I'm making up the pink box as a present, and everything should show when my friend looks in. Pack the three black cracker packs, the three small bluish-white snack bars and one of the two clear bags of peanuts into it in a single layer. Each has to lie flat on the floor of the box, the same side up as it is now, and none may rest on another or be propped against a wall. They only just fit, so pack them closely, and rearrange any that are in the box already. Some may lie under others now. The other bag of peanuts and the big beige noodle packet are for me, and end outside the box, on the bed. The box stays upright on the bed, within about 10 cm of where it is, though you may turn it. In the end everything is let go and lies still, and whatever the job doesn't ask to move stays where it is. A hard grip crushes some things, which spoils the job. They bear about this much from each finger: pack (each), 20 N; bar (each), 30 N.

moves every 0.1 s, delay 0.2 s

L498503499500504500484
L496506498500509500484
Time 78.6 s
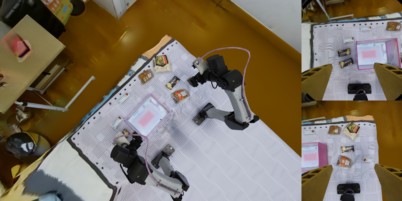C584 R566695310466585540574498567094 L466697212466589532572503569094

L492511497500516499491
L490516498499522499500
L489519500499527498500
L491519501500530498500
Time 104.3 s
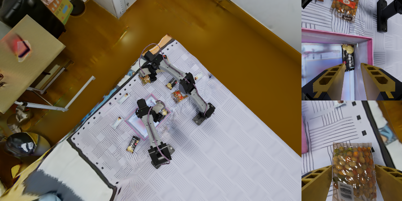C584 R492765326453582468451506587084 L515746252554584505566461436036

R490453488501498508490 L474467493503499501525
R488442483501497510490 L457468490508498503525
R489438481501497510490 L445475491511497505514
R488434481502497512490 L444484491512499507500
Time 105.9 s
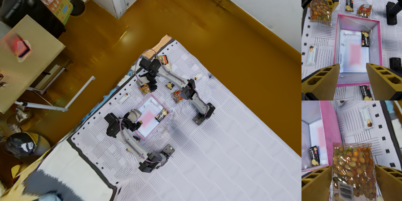C584 R493746300466583455444521580084 L472730243542585533576488436059

R490453473497498511490 L447508493506501509500
R489456478498498511490 L455509492504501507500
R490459476497499511490 L456509491505501507500
R491463475497499510490 L455508492506502508500
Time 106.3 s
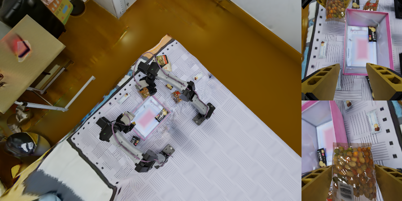C584 R492742293469582452443524579084 L460730241536585538576497435059

R491464472496499510490 L448507491508501509500
R488464479498499512490 L457508492506500507500
R487466477498499513490 L457511492506500506500
R487468476497499513490 L456513494506501506500
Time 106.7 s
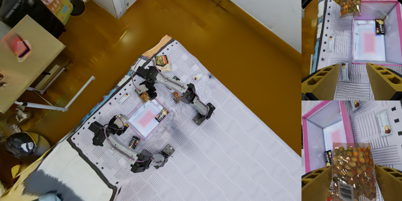C584 R493741284474582449443529577084 L448730239530585543576506436059

R487468472497499513490 L449516494507501507500
R484466480498499514490 L459515494506500505500
R484467477497499514490 L470526493502500500500
R484467474497499514490 L477535496500501497500
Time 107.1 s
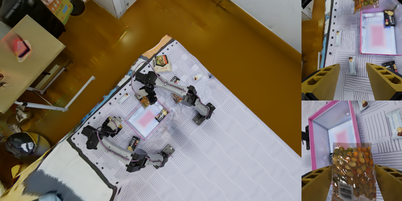C584 R493741276477582447442533575084 L437733237525584548576513436059

R486468472496499513490 L477541498499501496500
R486468463495498513490 L483545498497501494500
R486470456494497512490 L486544496496500493500
R488472465494498511490 L488532496497499496500
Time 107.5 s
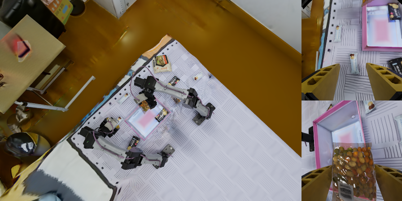C584 R493740268478581446441534574084 L434743237530584546576508435059

R487474463494498510490 L489525495498499498500
R485472463494499511490 L490520495498499499500
R486470472494500512490 L490518495
R485468467494500513490 L490518495
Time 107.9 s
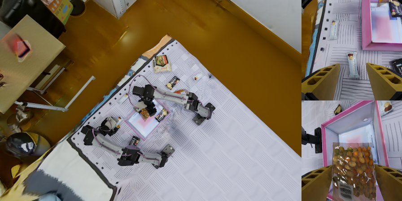C584 R493742256484580442441539570084 L433749237534583544576503435059

R485466464493499513490 L490517495
R485467469493499513490 L490516495
R485467469493499513490 L490516495
R485468474493500513490 L490514495
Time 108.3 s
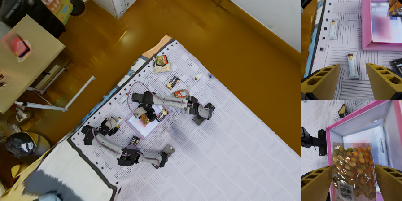C584 R493742245487579441440542569084 L433750237535583544576502435059

R486468477493500512490 L492508496
R485467480493500513490 L494501498
R486467482493500514490 L497497500
R485467485493500514490 L499497500
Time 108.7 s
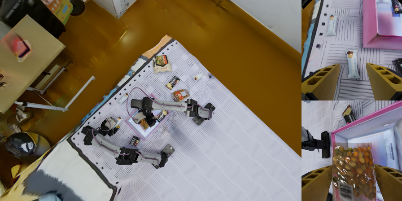C584 R493742238489579439441544567084 L431754236535583543577501436059

R486467486493499514490 L500499500
R485467486493499514490
R485467487493499514490
R485467487493499514490
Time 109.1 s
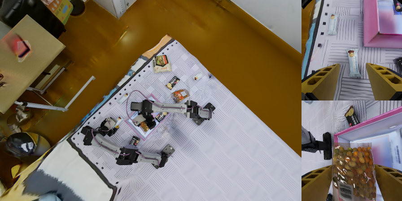C584 R493742235490578438441545567084 L431754236534583543577502436059

R485467487493499514490
R485468490494499514490
R484468492494500515490
R484468495494500515490
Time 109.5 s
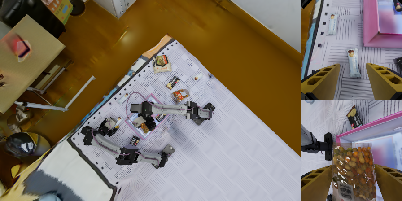C584 R493742232491578438441546566084 L431753236534584543577502436059

R484468496494500515490
R485468496494499514490
R486468496494499514490
R487470497494499513490
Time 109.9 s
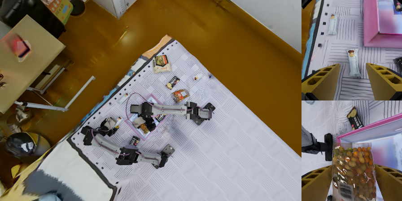C584 R493742232490577438441546566084 L431753236534584543577502436059

R489474498496499512490
R492483498497499508490
R496494500499499504490
R498503501
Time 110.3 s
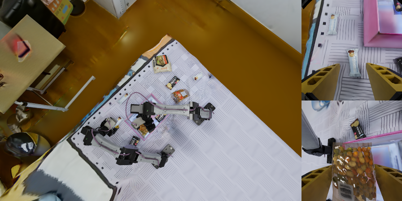C584 R490734230482573434435542564084 L431753236534584543577502436059

R500506502
R500506502
R500506502
R500506502
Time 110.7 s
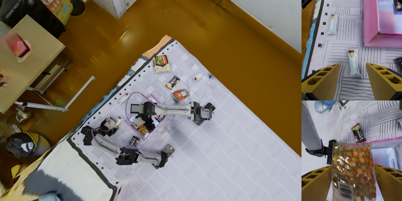C584 R489733230481572433434541563084 L431753236534584543577502436059

R501506502
R501507502
R501507501
R501506501
R501506500
R501506500
R501506500
R501504500
R501503500
R501502500
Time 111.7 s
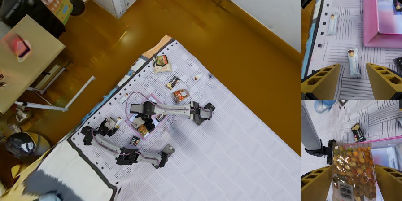C584 R489733230482572433434541563084 L431753235534584543577502436059

R501502501
R501506500 L501504500
R501510499 L501508500
R501521498 L503520499500499499500
R500528497 L503530498500498500500
R498535495501501502490 L501532499501497501500
R496536495501502504490 L496527502502497504500
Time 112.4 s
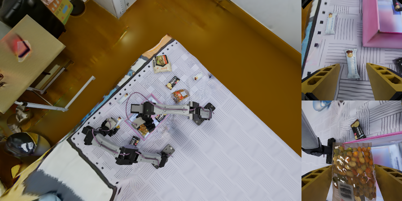C584 R491740230485573433436544563084 L433759234538583542577497436059

R493525494501502505490 L491515504503497507500
R491521493500501507490 L490513505503497507500
R489517493500501508490 L491512504503498506500
R492514494500501506490 L492508504503498505500
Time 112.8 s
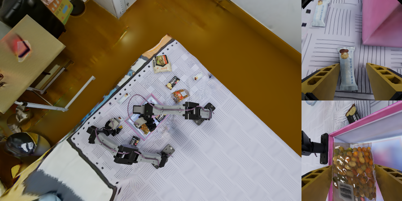C584 R492753230485574434438545564084 L434768234538583542577497437059

R493513494500500505490 L493507503502498504500
R495514493500500504490 L495508503502498503500
R496513494 L497508502
R497514494 L498506501
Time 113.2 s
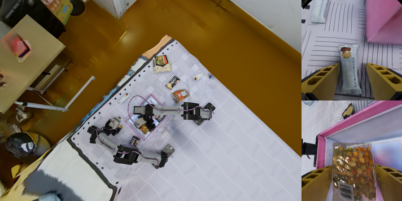C584 R491758229482573434437543565084 L433771234535583543578500437059

R497513494 L498503502
R498512494 L498502502
R498511495 L498502501
R498508495 L498502501
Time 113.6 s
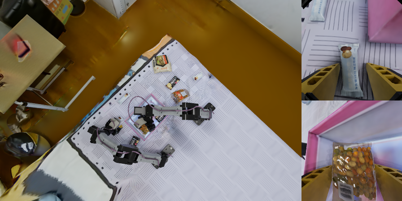C584 R491762228481573434437542565084 L433772235534584543578501437059

R498508495
R499509495
R499509495
R500507495
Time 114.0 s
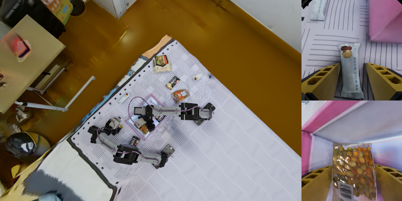C584 R490764228481573434437542565084 L433772235534583544578501438059

R500505495
R500503495
R500502496
R500502496
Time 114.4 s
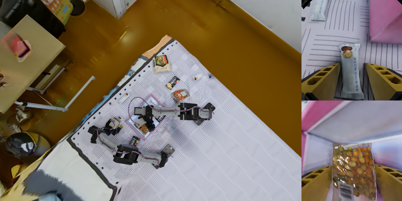C584 R490765228481573434437542565084 L433772235534583544579501438059

R500502496
R500501496
R500501497
R501501498
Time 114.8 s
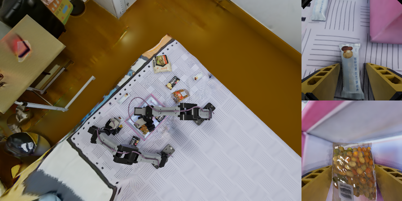C584 R490766228480573434436541565084 L433772235533583545579502438059

R501501498
hold
hold
hold
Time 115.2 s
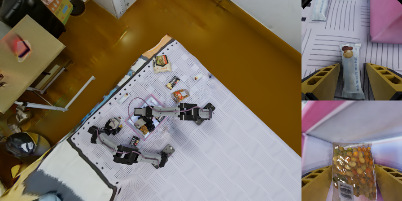C584 R490766227480573434436541565084 L432772235533583545579502438059

R500499500 L500499499500501500465
R498498502 L500499499500501500465
R498498502500499499514 L501499499499501500481
R498498502500499500510
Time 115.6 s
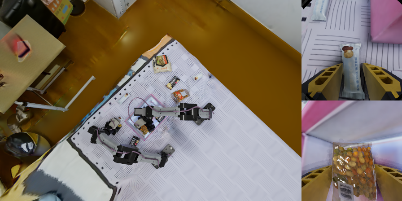C584 R490766227480573434436541565084 L432772235533583545579502438029

R498497502500499500509
hold
R501498501 L501499500500500499507
R501498501
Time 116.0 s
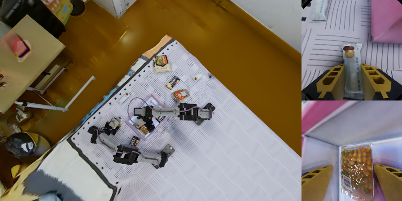C584 R489766227480573435436541565093 L432773235533583545578502438029

R501499501
hold
R503500499500500500481
R505501497500500500481
